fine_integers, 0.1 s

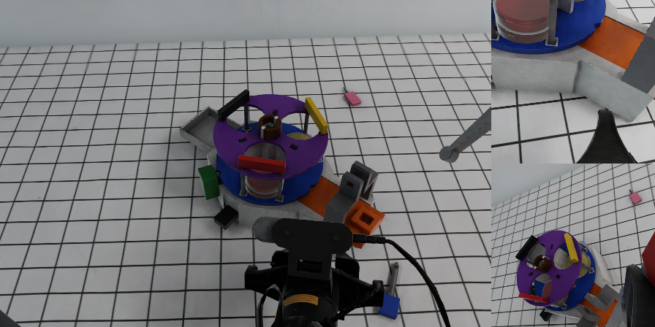R 326 -217 324, 77 39 -51, 7 -84 -54, 12. L 272 -32 97, 81 -23 -55, -20 -97 12, 43. Camera 17 48 581, 64 1 -77, -1 -100 -2
32618,-21713,32377,-23314,2446,-11195,1201,27157,-3241,9694,25934,-1849,13784,4281

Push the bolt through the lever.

32637,-21689,32360,-23313,2447,-11195,0,24999,-6013,8242,25806,-2705,13953,4386
